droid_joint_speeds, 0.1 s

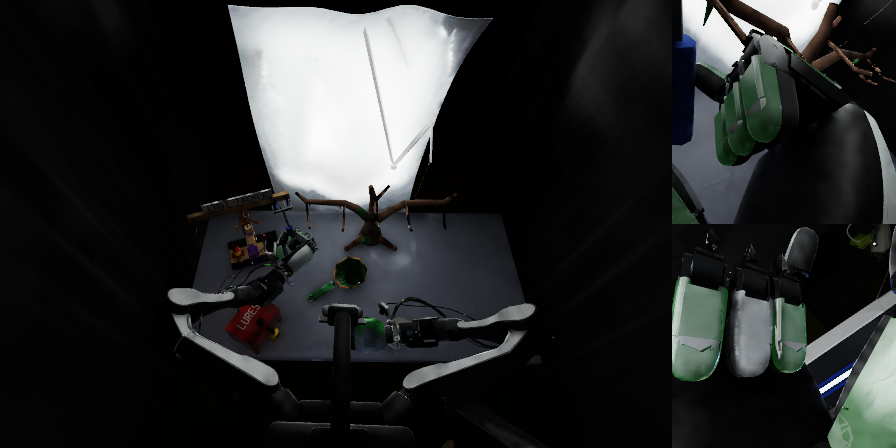R joints -52 -44 31 -57 56 -73, 201 -30 147, -20 40 -89, 17 -88 -43, 50, tips 37 110 70, 42 35 76, 23 75 5, 37 73 -8, 46 76 -27. L joints 45 -54 56 3 -48 152, 523 181 209, 89 25 -38, 32 -94 12, 19, tips 22 -94 80, 22 -48 82, 17 -74 18, 35 -74 8, 51 -73 -3. Camera -157 2 1291, 56 2 -83, 4 -100 0

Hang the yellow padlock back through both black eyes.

[-0.15, 0.29, 0.00, 0.20, 0.23, 0.39, 0.41, 0.000, 0.000, 0.000, 0.000, 0.000, 0.000, 0.000, 0.000, 0.000, 0.000, 0.000, 0.000, 0.000, 0.000, 0.000, -0.02, -0.01, -0.02, 0.07, 0.01, -0.04, 1.00, 0.000, 0.000, 0.000, 0.000, 0.000, 0.000, 0.000, 0.000, 0.000, 0.000, 0.000, 0.000, 0.000, 0.000, 0.000]
